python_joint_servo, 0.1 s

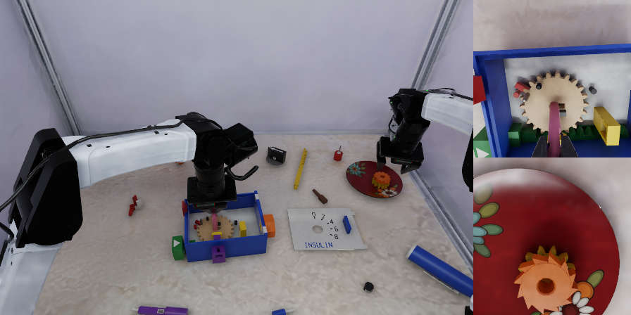R joints -3 127 109 -59 3 12, 481 -424 79, 20 -6 -98, -26 -97 1, 58. L joints -52 125 112 -70 -10 -57, 309 66 112, 21 2 -98, 10 -100 0, 9. Camera -169 10 665, 77 0 -64, 0 -100 0
right.servo_j([-0.055, 2.225, 1.899, -1.035, 0.055, 0.218])
right.gripper.move(0.058)
left.servo_j([-0.904, 2.182, 1.955, -1.223, -0.182, -0.987])
left.gripper.move(0.009)

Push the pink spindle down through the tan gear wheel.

left.servo_j([-0.906, 2.184, 1.938, -1.203, -0.185, -0.988])
left.gripper.move(0.003)
